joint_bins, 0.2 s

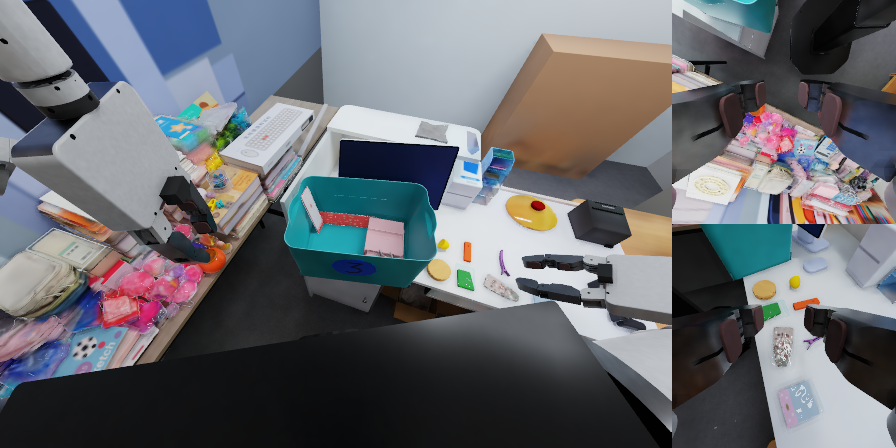R joints 4 -41 -25 -90 137 71 -103, 240 -603 128, 52 52 -68, 69 -72 -3, 72. L joints -22 78 -31 -97 -120 120 -9, 331 234 345, 0 1 -100, -100 4 0, 60. Torso joints 268. Base. Head -8 54. Camera 62 -10 745, 57 -8 -82, -14 -99 0

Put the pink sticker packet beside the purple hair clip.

110 117 162 124 134 149 137 180 128 128 128 128 128 128 128 149 128 128 128 128 128 128
